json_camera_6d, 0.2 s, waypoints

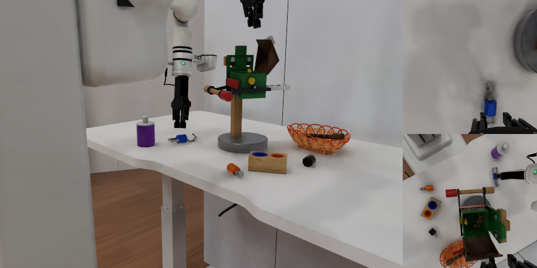R 133 -286 933, 17 88 44, -32 -38 87, 26. L -62 -32 1074, -4 100 3, 45 4 -89, 34. Camera 282, 0 -97 -24
{"right": {"position": [0.133, -0.286, 0.933], "rotation": [-0.933, 0.286, -0.216, -0.317, -0.378, 0.870], "gripper": 0.026}, "left": {"position": [-0.062, -0.032, 1.074], "rotation": [0.892, 0.024, 0.452, 0.451, 0.041, -0.892], "gripper": 0.034}}

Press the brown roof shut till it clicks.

{"right": {"position": [0.147, -0.282, 0.932], "rotation": [-0.921, 0.323, -0.219, -0.324, -0.322, 0.889], "gripper": 0.025}, "left": {"position": [-0.062, -0.032, 1.074], "rotation": [0.892, 0.024, 0.452, 0.451, 0.041, -0.891], "gripper": 0.033}}
